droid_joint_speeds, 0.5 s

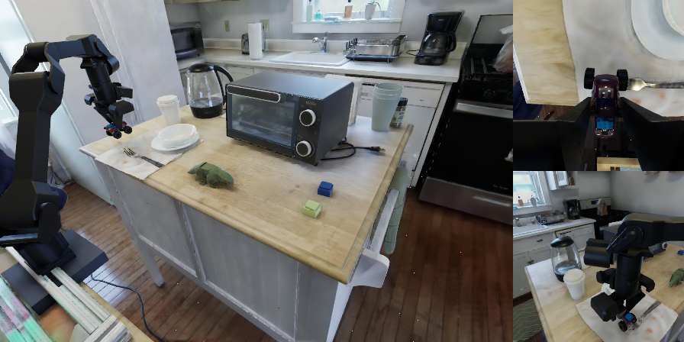R joints 35 133 131 -84 -3 38, 372 272 106, 2 7 -100, -5 -100 -7, 31. Camera -54 -561 413, 70 46 -55, 51 -86 -5

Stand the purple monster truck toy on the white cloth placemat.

[0.04, 0.04, -0.32, 0.34, 0.00, -0.02, 0.71]
